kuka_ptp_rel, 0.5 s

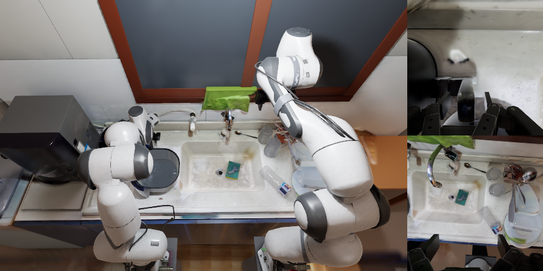R joints 2 -9 4 -95 1 86 2, 494 -240 517, 0 0 -100, 7 -100 0, 88. L joints -1 21 5 -124 -5 153 7, 598 351 93, 14 0 -99, 0 -100 0, 56. Camera -124 42 1277, 54 0 -84, -1 -100 0

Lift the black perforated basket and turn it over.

L: PTP_REL {A1 0.25, A2 0.07, A3 -0.23, A4 0.02, A5 0.21, A6 0.15, A7 0.08}
L: GRIP(0.1)
